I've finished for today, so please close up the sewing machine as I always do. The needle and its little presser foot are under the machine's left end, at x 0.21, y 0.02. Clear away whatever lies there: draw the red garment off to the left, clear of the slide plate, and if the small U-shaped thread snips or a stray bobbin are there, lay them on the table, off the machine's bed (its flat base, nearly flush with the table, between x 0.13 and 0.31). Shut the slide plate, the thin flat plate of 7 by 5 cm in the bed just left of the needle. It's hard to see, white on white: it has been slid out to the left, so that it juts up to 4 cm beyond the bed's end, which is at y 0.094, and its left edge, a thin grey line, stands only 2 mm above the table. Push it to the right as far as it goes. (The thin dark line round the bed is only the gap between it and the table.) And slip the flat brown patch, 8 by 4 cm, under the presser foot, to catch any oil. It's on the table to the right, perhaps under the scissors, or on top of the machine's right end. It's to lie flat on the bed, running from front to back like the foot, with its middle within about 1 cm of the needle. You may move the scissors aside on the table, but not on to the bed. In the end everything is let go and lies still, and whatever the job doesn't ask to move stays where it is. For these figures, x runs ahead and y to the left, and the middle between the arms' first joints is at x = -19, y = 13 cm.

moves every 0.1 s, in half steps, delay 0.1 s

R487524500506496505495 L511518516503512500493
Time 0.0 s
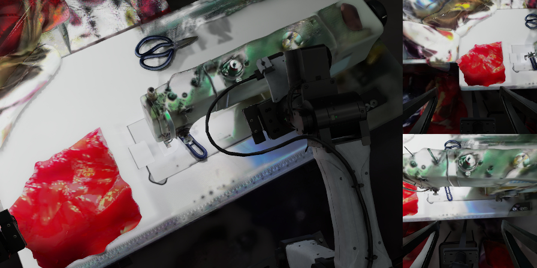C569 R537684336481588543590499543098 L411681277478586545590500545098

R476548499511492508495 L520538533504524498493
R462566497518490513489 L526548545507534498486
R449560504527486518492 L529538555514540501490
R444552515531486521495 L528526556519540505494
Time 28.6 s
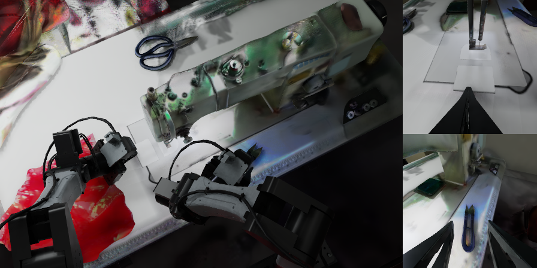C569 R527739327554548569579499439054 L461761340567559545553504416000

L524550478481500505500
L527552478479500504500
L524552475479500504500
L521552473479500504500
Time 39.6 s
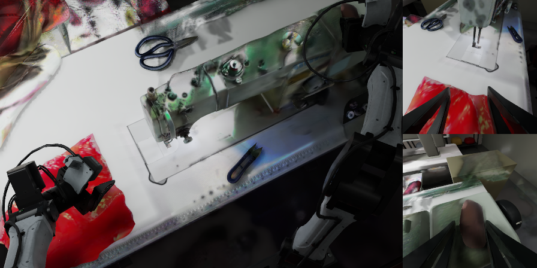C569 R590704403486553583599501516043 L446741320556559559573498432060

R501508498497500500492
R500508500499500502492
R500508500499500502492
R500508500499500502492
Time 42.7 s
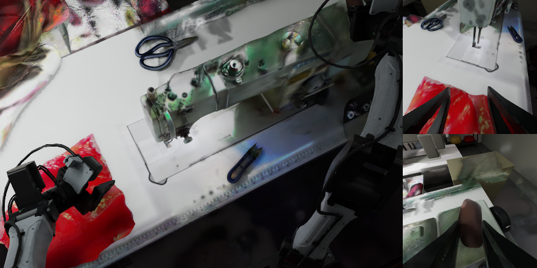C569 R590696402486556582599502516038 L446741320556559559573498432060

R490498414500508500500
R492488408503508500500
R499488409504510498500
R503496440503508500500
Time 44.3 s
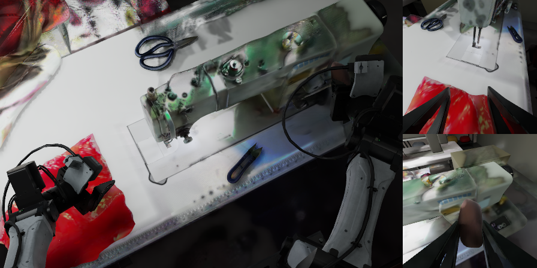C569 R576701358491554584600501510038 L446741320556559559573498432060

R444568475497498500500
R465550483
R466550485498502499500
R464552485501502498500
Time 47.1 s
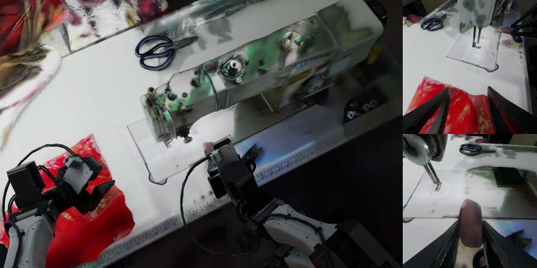C569 R511749333464557574588496547038 L446741320556559559573498432060

R451526478506506499500
R449522479506510499500
R452508487508514503500
R455498493509516504500
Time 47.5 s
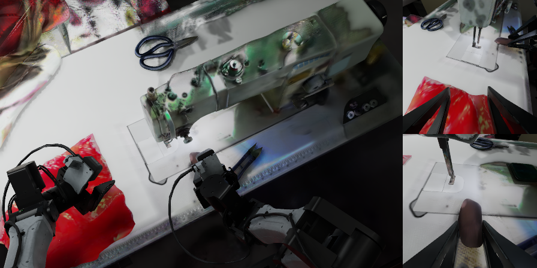C569 R499754326461558572585494551038 L446741320556559559573498432060

R470498497508518506500
R481502498506516502500
R491506498504516501500
R494506501506514499500
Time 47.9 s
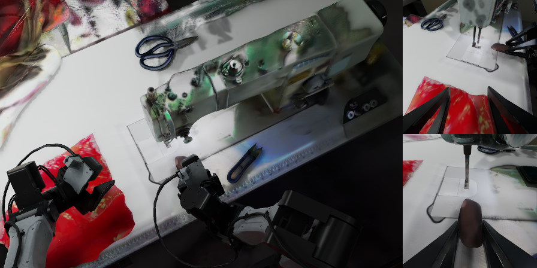C569 R493754324461556573587495550038 L446741320556559559573498432060

R497506500504512498500
R500506500504512498500
R498506499504510498500
R500510497504510495500
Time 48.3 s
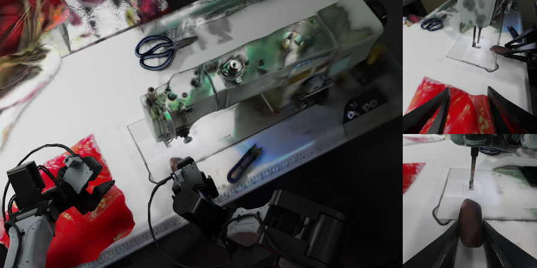C569 R490754323461555574587496549037 L446741320556559559573498432060

R501512498502510494500
R508508503504510495500
R514508505502510494500
R519512505503510492500
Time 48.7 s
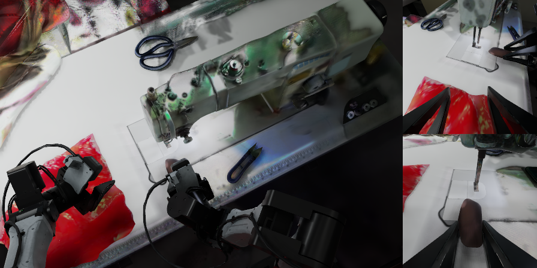C569 R488754323461554574587497548037 L446741320556559559573498432060

R518512503503510492500
R518512503503508492500
R518510503502508494500
R515508504502506494500
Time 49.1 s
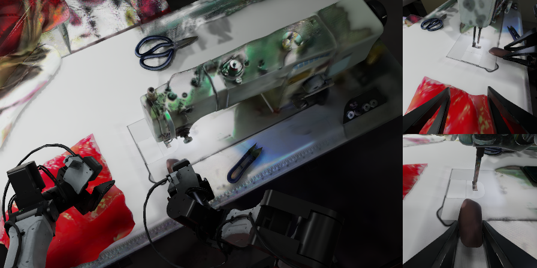C569 R489755323463554576588495546037 L446741320556559559573498432060

R512506501501504496500
R510506500
R506506499
R504504498
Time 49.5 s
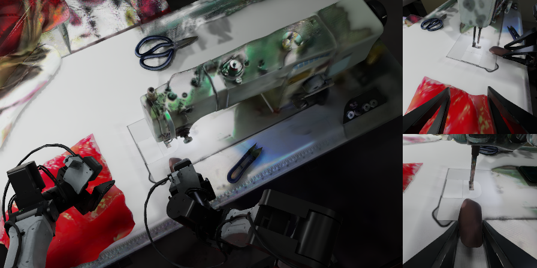C569 R490755323465554577589494545037 L446741320556559559573498432060

R502504497
R501504498
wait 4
R495512516500502500500
R490522530500506500500
R487518530
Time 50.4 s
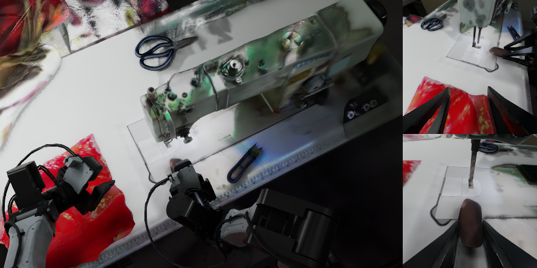C569 R491759324468557576589491544037 L446741320556559559573498432060

R474500538502502507500
R472492537502500507500
R472496537501498506500
R475496526
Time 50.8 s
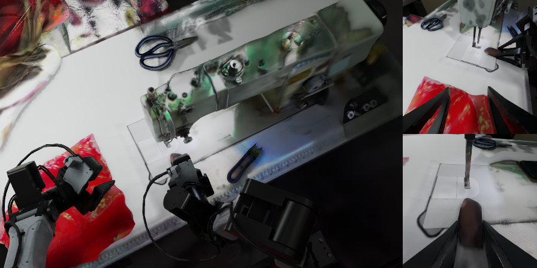C569 R489760330470555578591493540038 L446741320556559559573498432060

R479498521
R480498520
R479498521
R479498521
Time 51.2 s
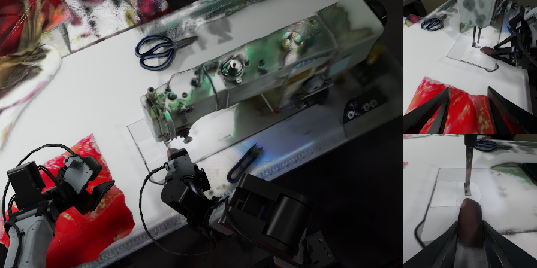C569 R487760332469555578591494540038 L446741320556559559573498432060

R480500520
R482500517
R486500512
R490500507
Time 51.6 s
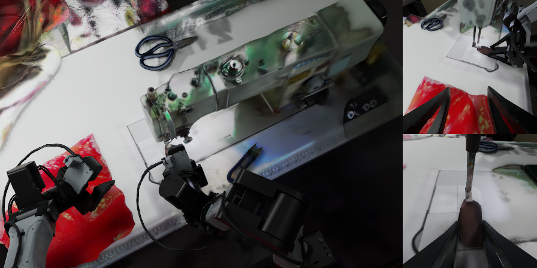C569 R486760334469555578591494541038 L446741320556559559573498432060

R491500506
R491500506
R492500504
R496500502
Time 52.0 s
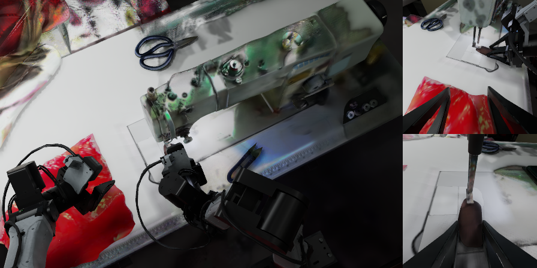C569 R485760335468555577591494542038 L446741320556559559573498432060

hold
hold
hold
R500500500500502500514
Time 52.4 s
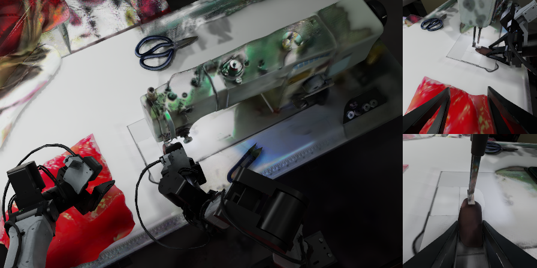C569 R485760335468555577590494543039 L446741320556559559573498432060

R500500500500502500513
R500500500500502500509
hold
hold
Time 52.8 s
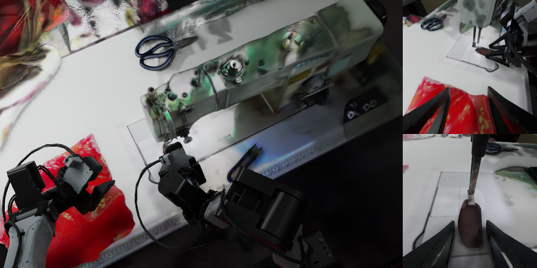C569 R485760335468555577590494543049 L446741320556559559573498432060

hold
R511496486502502501495
R520492470504504501495
R532492454508508503492
R540492447512512504492
R537500461511512506492
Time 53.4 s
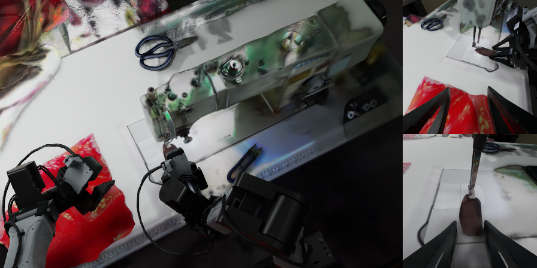C569 R487760328468553579591492542039 L446741320556559559573498432060

R531506476511514506492
R523516493506512505492
R514520501505508504492
R512520511503506500492
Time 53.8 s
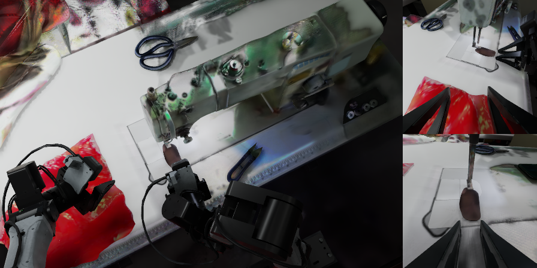C569 R488760327469548582592494538029 L446741320556559559573498432060

R508518516500502497492
R507518523498502493492
R506518525496500489492
R503516522496498489492
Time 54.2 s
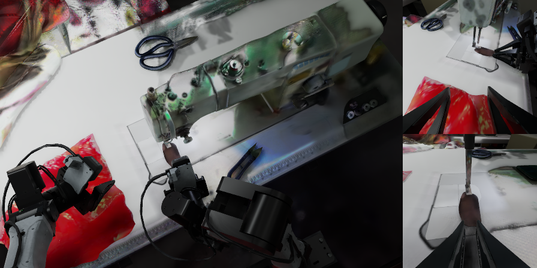C569 R487760331470545584594497535017 L446741320556559559573498432060

R501516518496496489493
R502514514496496489494
R504514505496496489495
R504514505496496492495
